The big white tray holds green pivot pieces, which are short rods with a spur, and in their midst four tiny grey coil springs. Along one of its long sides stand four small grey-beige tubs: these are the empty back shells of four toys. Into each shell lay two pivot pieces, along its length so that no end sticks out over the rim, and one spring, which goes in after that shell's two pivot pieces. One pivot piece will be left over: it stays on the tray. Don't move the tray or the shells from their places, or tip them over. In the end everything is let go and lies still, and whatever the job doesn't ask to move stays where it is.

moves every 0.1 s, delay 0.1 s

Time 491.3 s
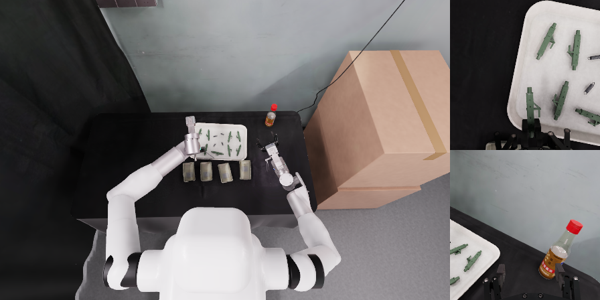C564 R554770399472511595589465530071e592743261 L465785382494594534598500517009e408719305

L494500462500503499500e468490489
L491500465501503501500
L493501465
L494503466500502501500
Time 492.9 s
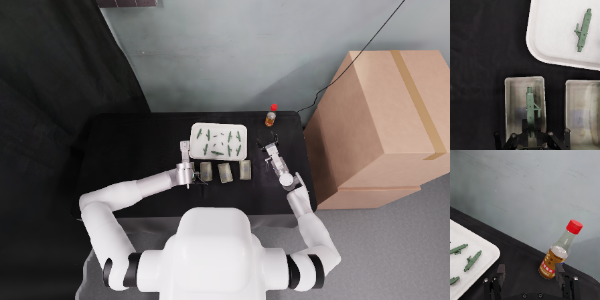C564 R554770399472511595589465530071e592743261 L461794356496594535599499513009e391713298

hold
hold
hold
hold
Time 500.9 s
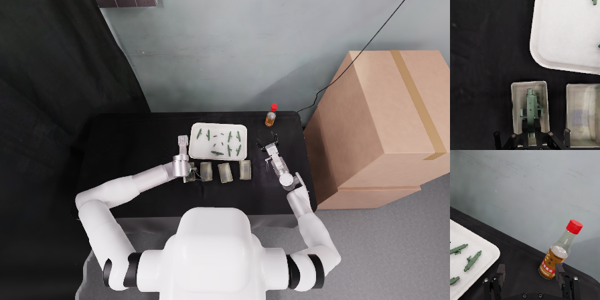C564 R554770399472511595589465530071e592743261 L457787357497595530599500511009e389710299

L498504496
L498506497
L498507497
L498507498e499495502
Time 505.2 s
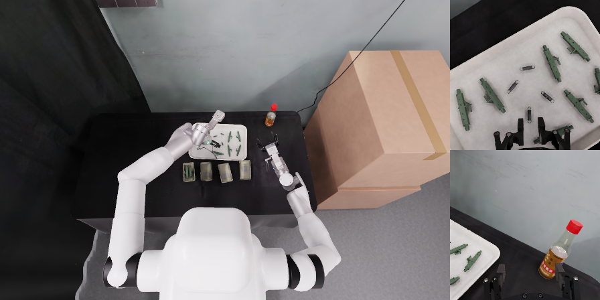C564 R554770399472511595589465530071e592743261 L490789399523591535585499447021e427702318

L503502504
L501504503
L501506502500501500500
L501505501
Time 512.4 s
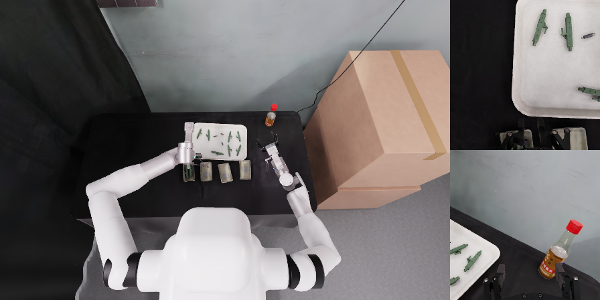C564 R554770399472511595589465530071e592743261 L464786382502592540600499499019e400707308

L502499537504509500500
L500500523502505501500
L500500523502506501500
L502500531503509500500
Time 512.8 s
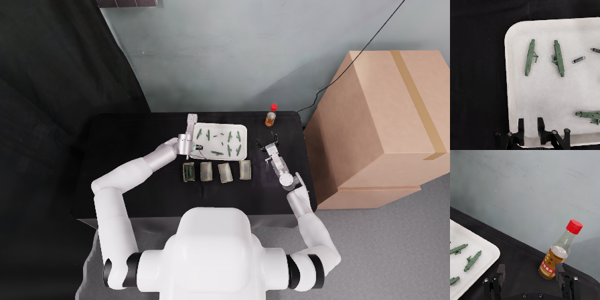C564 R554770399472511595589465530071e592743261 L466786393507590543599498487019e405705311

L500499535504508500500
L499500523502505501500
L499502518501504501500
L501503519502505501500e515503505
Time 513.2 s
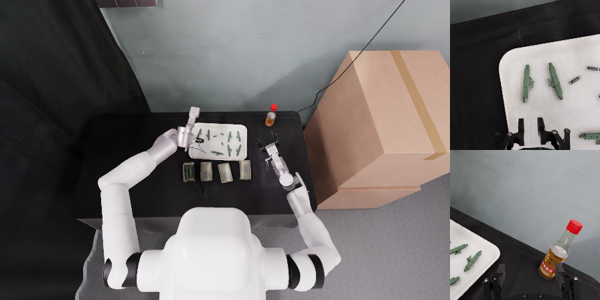C564 R554770399472511595589465530071e592743261 L467786404512588545598498478019e411704314

L500503518502505501500
L501504513501504500500
L499502508
L499503506
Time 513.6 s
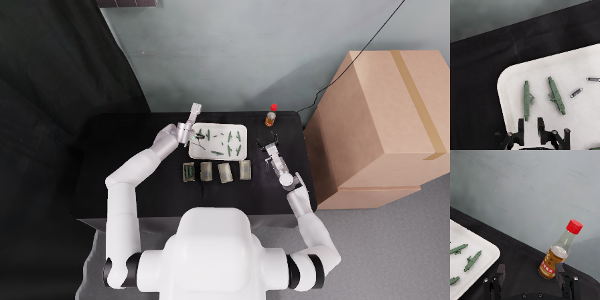C564 R554770399472511595589465530071e592743261 L467787410514587547596499473019e417704315

L500504506500502500500
L499505506
L498505506501502501500
L499503503
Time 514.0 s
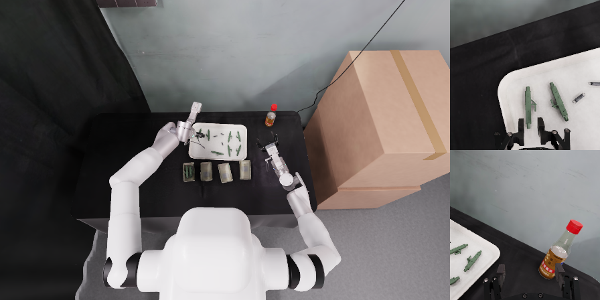C564 R554770399472511595589465530071e592743261 L468788413516587547595499470019e420704316

L499505502
L499507502
L499507500
L499504499
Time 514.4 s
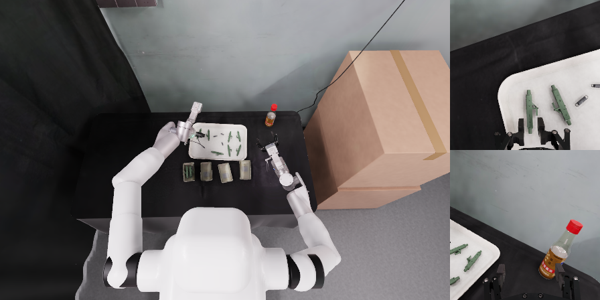C564 R554770399472511595589465530071e592743261 L468790414516587548595500470019e421705316

L500502499
hold
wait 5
L499505500
L499509500
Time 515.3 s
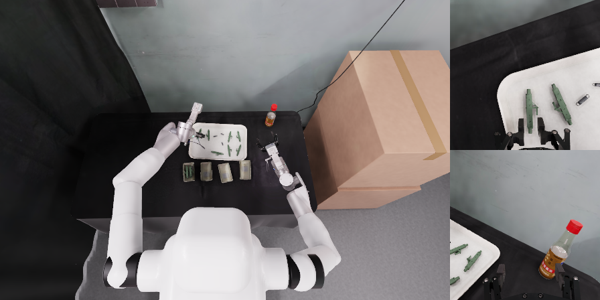C564 R554770399472511595589465530071e592743261 L467791414515587548595500470019e422705316

L500510499
L501508499
L501505500
L501506500
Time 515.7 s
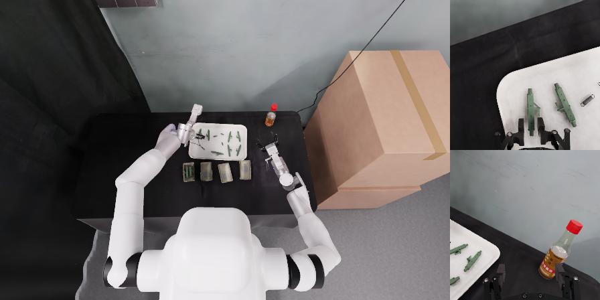C564 R554770399472511595589465530071e592743261 L467794413515587547595500470019e424707316

L501507500
L500506499
L500503499500500500494
L500502500500500500494
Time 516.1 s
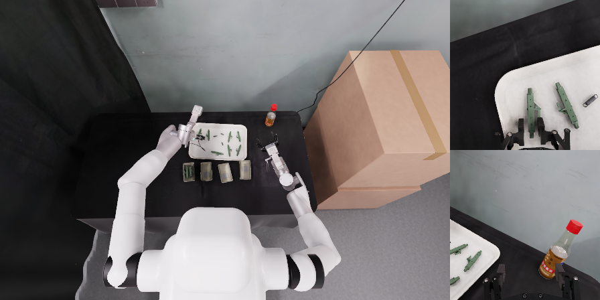C564 R554770399472511595589465530071e592743261 L467796414515587548595500470018e425708316

L500502500500500500490
L501501499500500500492
L501501499500500500493
L501500499500500499494
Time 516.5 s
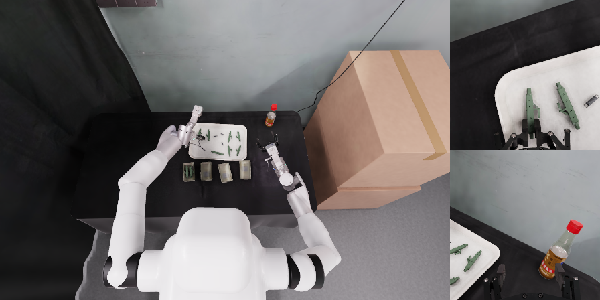C564 R554770399472511595589465530071e592743261 L467796414515587548595500470009e425708316

L500500499500500499495
L500500500500500500495
L501500500500500500504
hold
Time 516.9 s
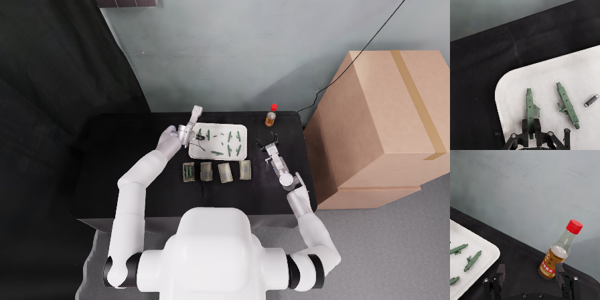C564 R554770399472511595589465530071e592743261 L467796414515586548595500470009e424708316

hold
hold
L500490499
L500479498499499500500
L503470487500495500500
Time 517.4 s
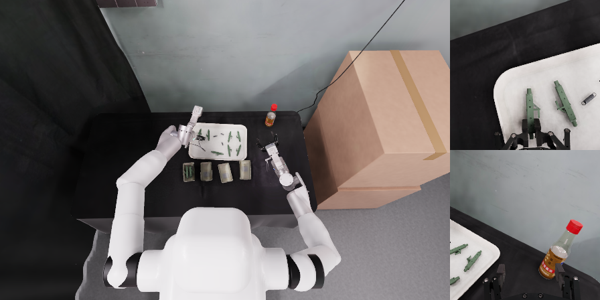C564 R554770399472511595589465530071e592743261 L467793412514587547596500471009e421707315

L507468474500493500500
L511480465499495499500
L510491466500495499500
L510499464500495499500
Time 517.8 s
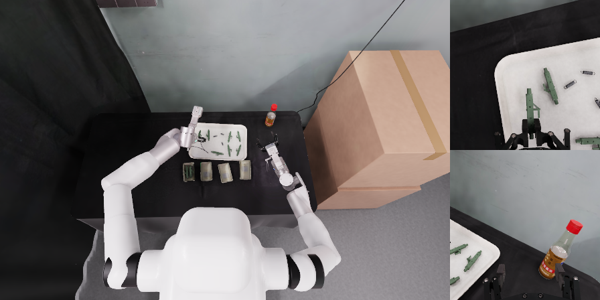C564 R554770399472511595589465530071e592743261 L469785400509587548598500481009e410706312

L507499478
L506499478499497499500e492511492
L505499472499494500500e491514490
L511501463499495499500
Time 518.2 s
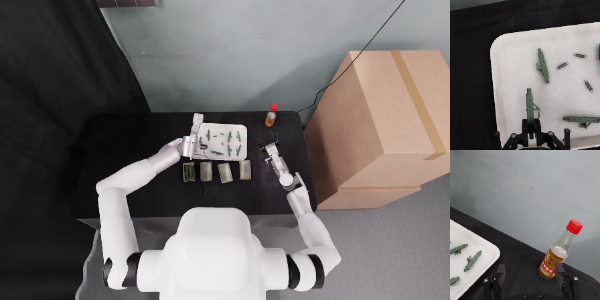C564 R554770399472511595589465530071e592743261 L472785389506588547599500487009e405710309

L507500478
L506500479499497500500
L505499472499494500500
L510500464499495499500
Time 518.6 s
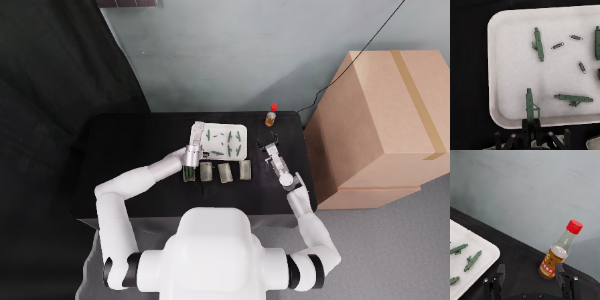C564 R554770399472511595589465530071e592743261 L474785378503588547600500494009e403713306

L506501478
L506501478500497500500
L505501472500494500500
L509503467499496500500e500497501
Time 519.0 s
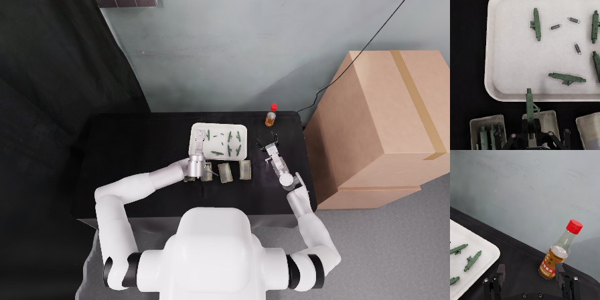C564 R554770399472511595589465530071e592743261 L476785367500588547600500500009e402715305

L506503478499498500500e500491505
L503504487500498501500
L502507488500497501500
L504510486500498500500
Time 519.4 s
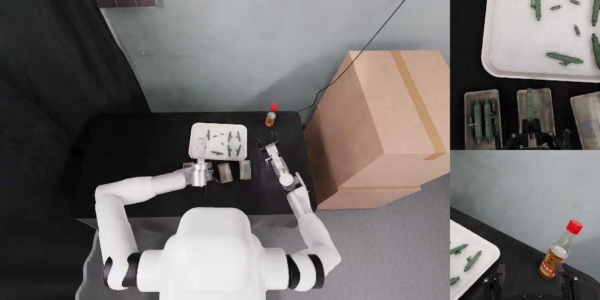C564 R554770399472511595589465530071e592743261 L478787359498589546600500505009e402714305

L503508489500498500500e503493506
L501508494e503488508
L501505502
L500507502
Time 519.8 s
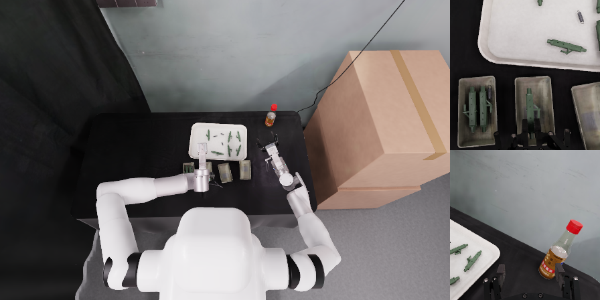C564 R554770399472511595589465530071e592743261 L478791356497589545600500506009e403713307

L500507501
L499508500e503491506
L500508501e504488508
L499502504
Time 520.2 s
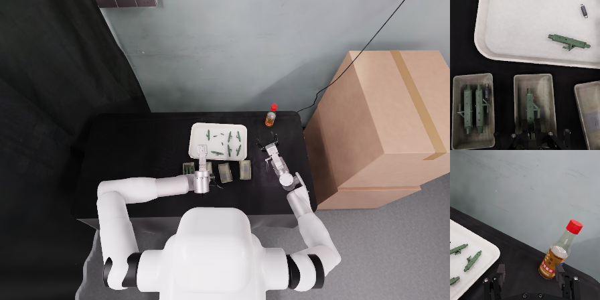C564 R554770399472511595589465530071e592743261 L479794356497589545600500506009e404712307

L499500503
L500499502
hold
hold
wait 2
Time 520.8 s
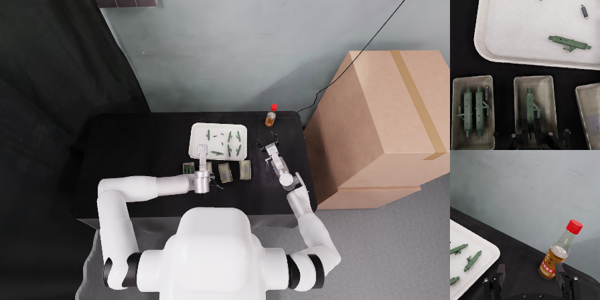C564 R554770399472511595589465530071e592743261 L479794356497589545600500506009e404711308

hold
hold
L500500500500500500514
L500500500500500500505
hold
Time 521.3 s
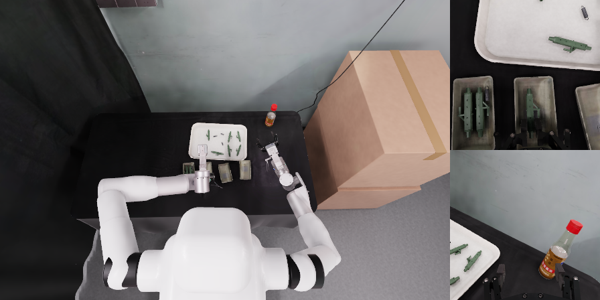C564 R554770399472511595589465530071e592743261 L479794357497589546600500506017e405711308

hold
hold
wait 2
L500490502
L500480503
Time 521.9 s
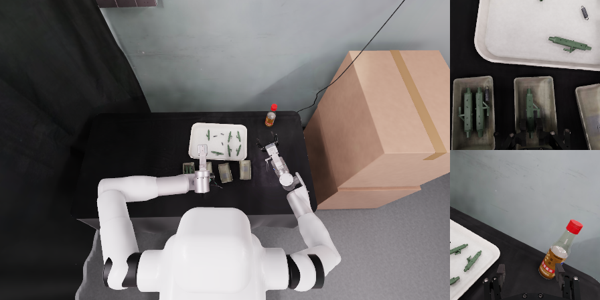C564 R554770399472511595589465530071e592743261 L478793356497589545600500507014e405710309

L501479518501501500506
L501485531502501500506
L501489533503500500505
L501494533503500500500e509491508
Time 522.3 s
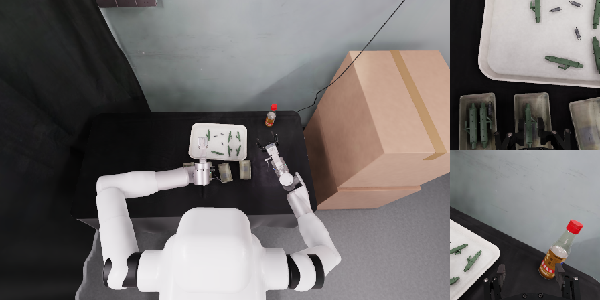C564 R554770399472511595589465530071e592743261 L479787366497588547600500506020e406707311

L502498535503501500500e512493508
L500499538503501501500
L500499523
L500499524502501500500
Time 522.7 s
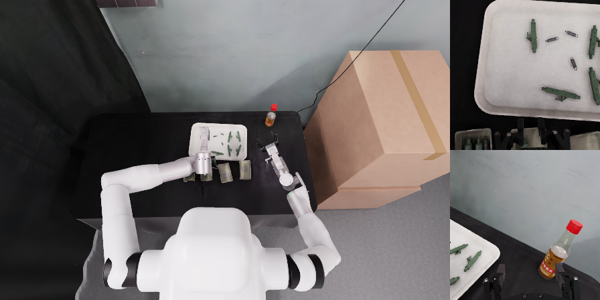C564 R554770399472511595589465530071e592743261 L480786378498587550600500505020e411705313

L502499531502501500500
L500498538503500501500
L501498524
L500499523502501500500
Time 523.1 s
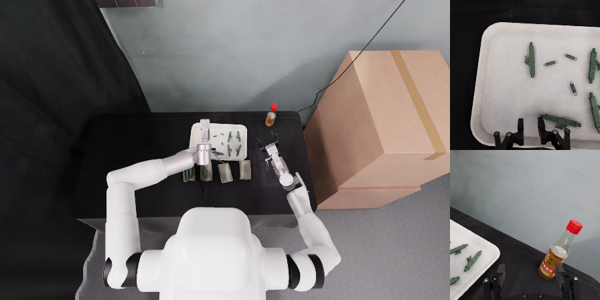C564 R554770399472511595589465530071e592743261 L481786390498585552600500504020e416704315

L502500531502501500500
L500499535503500501500e521506503
L500499523e514506501
L501503516
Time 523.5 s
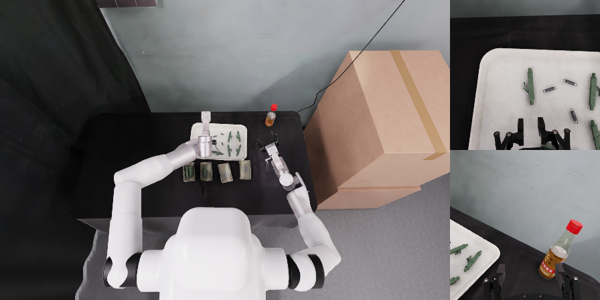C564 R554770399472511595589465530071e592743261 L481786402498583555600500503020e422705316

L502504517501501500500
L501503517
L499504512
L499502507
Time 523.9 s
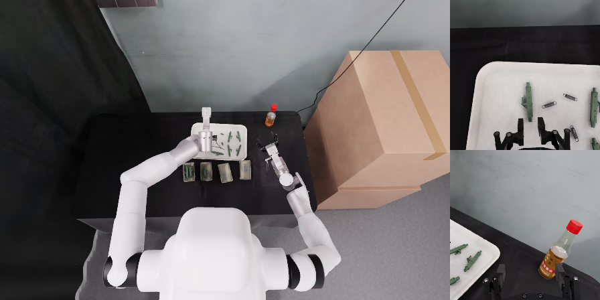C564 R554770399472511595589465530071e592743261 L482787408499583556600499502020e427706317

L500504505
L500505505501501500500
L500506505
L499506505
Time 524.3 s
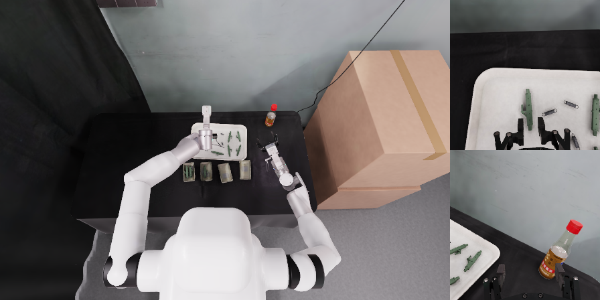C564 R554770399472511595589465530071e592743261 L482788411500582557600499502020e430706317

L500504502
L500506501
L500508501
L499507499
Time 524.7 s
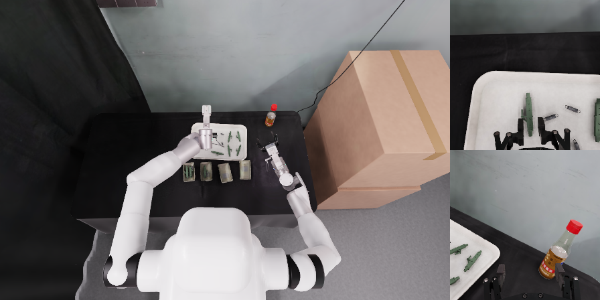C564 R554770399472511595589465530071e592743261 L482789412500582557600499502020e432707317

L499504498
L500502499
L500502499
L500502499
hold
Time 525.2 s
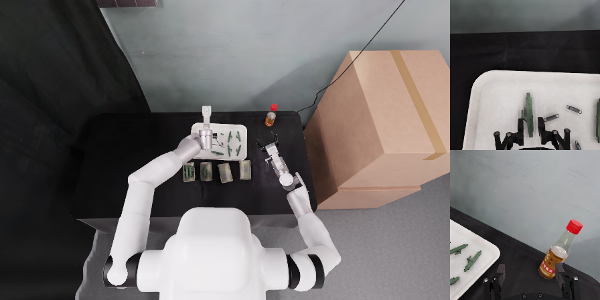C564 R554770399472511595589465530071e592743261 L482790412500582557600499502020e433707316

hold
hold
L500505500
L500508500
L499509499
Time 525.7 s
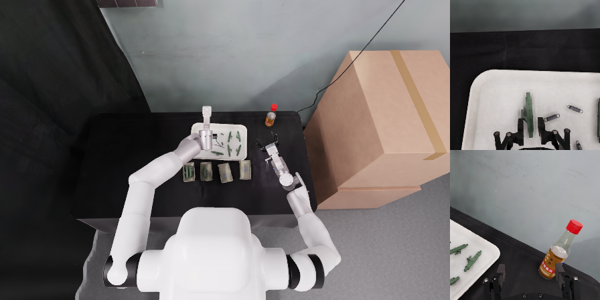C564 R554770399472511595589465530071e592743261 L482792412500582557600499501020e434708316

L500508500
L500505501
L500505500
L499506500
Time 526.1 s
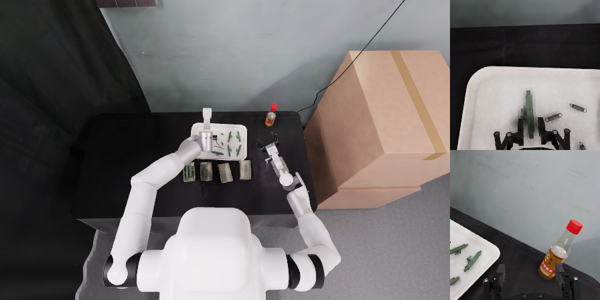C564 R554770399472511595589465530071e592743261 L482794412500582557600499501020e435709316

L500505500
L500503501501500501494
L500502501501500500494
L500501500500500500489
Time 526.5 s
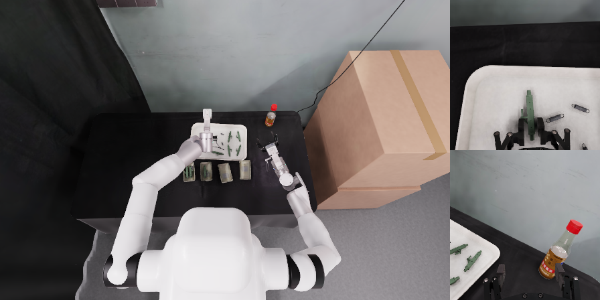C564 R554770399472511595589465530071e592743261 L482796412500582557600500501016e436710315

L499501500500499500491
L499500500500499500493
L500500500500500500494
L500500500500500500495
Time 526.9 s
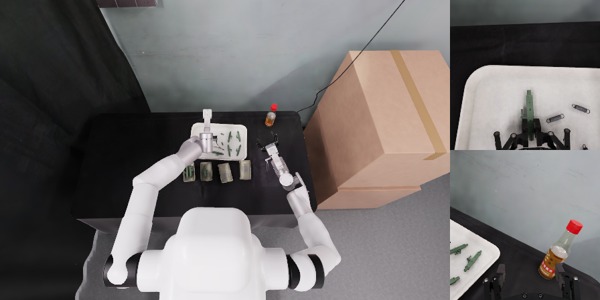C564 R554770399472511595589465530071e592743261 L482796412499582557600500501009e436710315

L500500500500500500495
L500500500500500500504
hold
hold
hold
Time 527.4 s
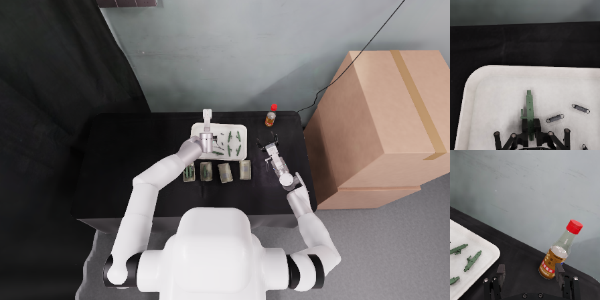C564 R554770399472511595589465530071e592743261 L482796412499582557600500501009e435709316

L500489499
L500478497
L501470484500499499500
L502470468
L504481463500500499500
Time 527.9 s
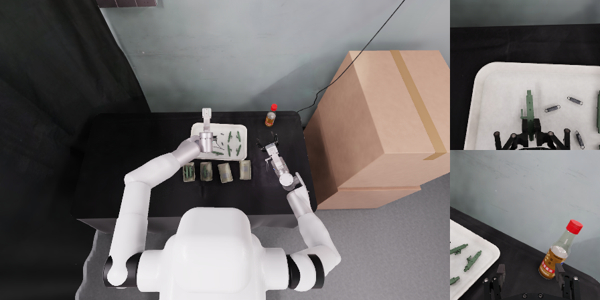C564 R554770399472511595589465530071e592743261 L482787404498582557600500503009e427707316

L505491464
L504497464499500500500e479509492
L503500475e487509494
L503500475499499499500
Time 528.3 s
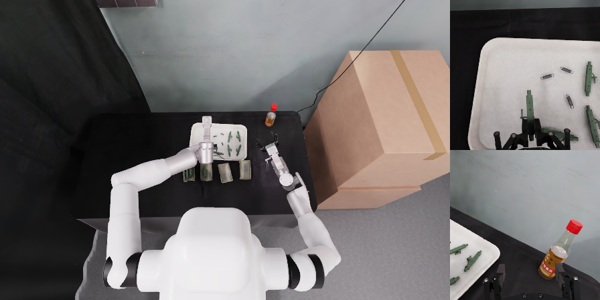C564 R554770399472511595589465530071e592743261 L483785391498583556600501503009e416708314

L502499470
L504500464
L502500475
L501500475499500499500
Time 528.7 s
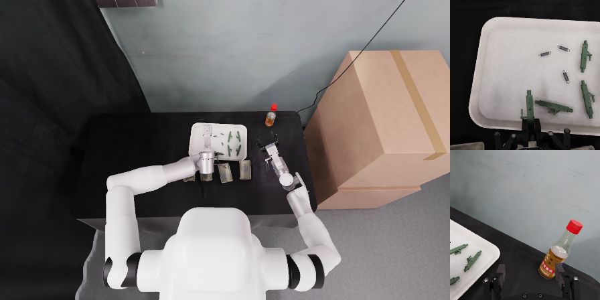C564 R554770399472511595589465530071e592743261 L483785379498583555600500504009e412709312

L501500470
L503501465500499500500e493496499
L502501476e498492502
L501500481
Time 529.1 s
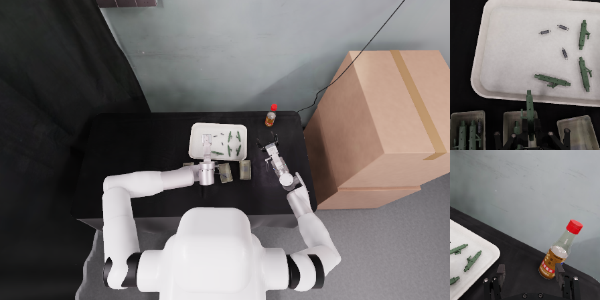C564 R554770399472511595589465530071e592743261 L484785367497584555600500506009e409709311

L500501482500499500500
L501503482
L501503485e501491504
L500502491e503486506
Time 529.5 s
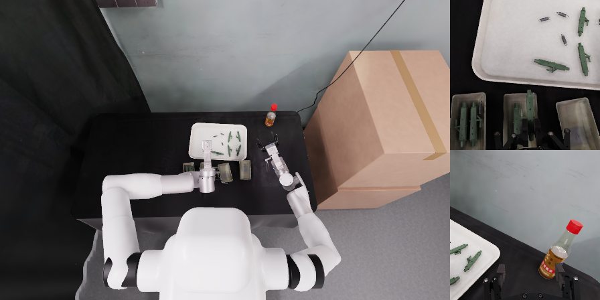C564 R554770399472511595589465530071e592743261 L483787360496584554600500507009e409708311

L501501497
L502504497
L502505496
L502506495e505491505
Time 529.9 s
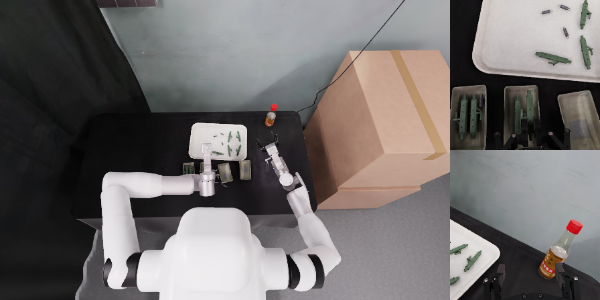C564 R554770399472511595589465530071e592743261 L483788358496584554600500507009e410706312

L502503497e506488506
L501501501
L501504501
L500504501
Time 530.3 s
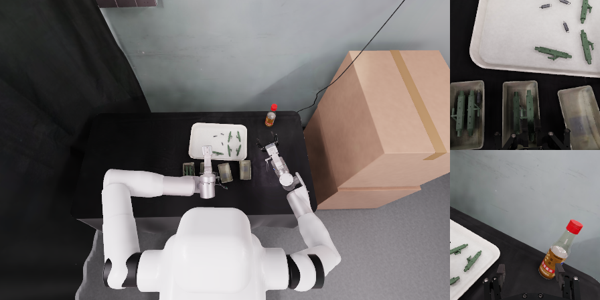C564 R554770399472511595589465530071e592743261 L484790357497584554600500507009e411704314

L500502501e503495503
Le503494503
L501498503
L501499502
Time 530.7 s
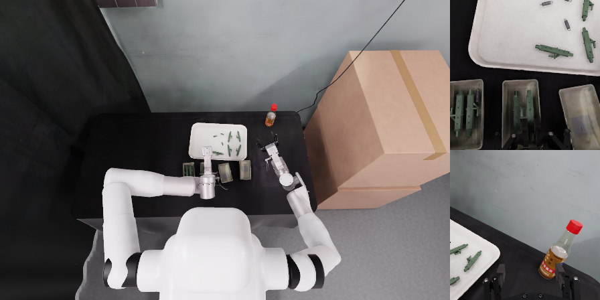C564 R554770399472511595589465530071e592743261 L484791357497584554600500506009e411703314

hold
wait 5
L500500500500500500514
L500500500500500500505
hold
